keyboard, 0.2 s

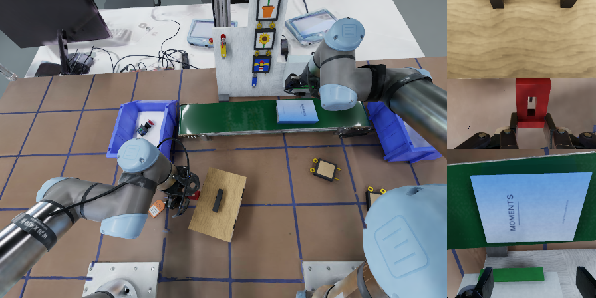R 259 626 521, 1 95 31, -100 0 4, 86. L -166 688 153, 12 99 -4, -29 -1 -96, 31. Camera 814, -5 91 41, 100 6 0

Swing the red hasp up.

L> d2 r22 s1 i2 j7 x13
